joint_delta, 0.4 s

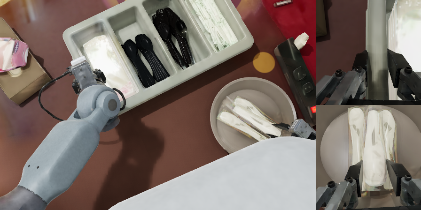R joints -90 21 -25 82 42 32 6, 147 -368 51, 57 36 -74, 53 -85 0, 33. L joints 37 -70 36 -74 -76 13 -53, 522 69 77, 59 4 -81, 7 -100 0, 23. Camera 102 19 1191, 21 -9 -97, -40 -92 0

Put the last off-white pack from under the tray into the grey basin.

R503506500493499499497467 L496501508500494492497477
